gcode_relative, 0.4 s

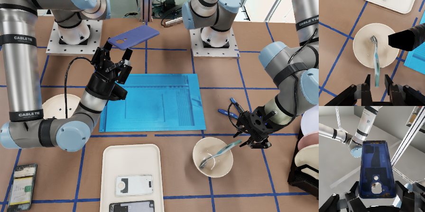R 395 -81 357, -64 46 62, -68 -71 -18, 76. L 624 326 139, 10 -22 -97, -91 -41 0, 33. Camera 853 -12 814, -48 7 -88, 4 100 7

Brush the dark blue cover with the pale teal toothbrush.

T1 G91 G1 X-30.7 Y4.1 Z-69.1 A24.7 B-32.2 C-15.6 S36.0
T2 G91 G1 X-0.2 Y0.5 Z-0.7 A0.0 B0.0 C0.0 S32.6
